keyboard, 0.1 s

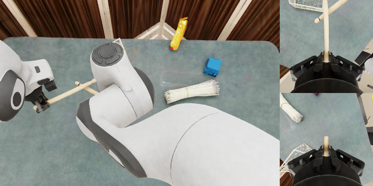R -63 692 238, 0 100 -1, -48 -1 -88, 15. L -319 669 239, -1 100 0, 46 0 -89, 15. Camera 852, 2 92 38, 100 -2 0

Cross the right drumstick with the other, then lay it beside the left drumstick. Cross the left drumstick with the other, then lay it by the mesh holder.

R> a2 f7 w2 q3 x15 L> d3 f5 w10 e4 x15
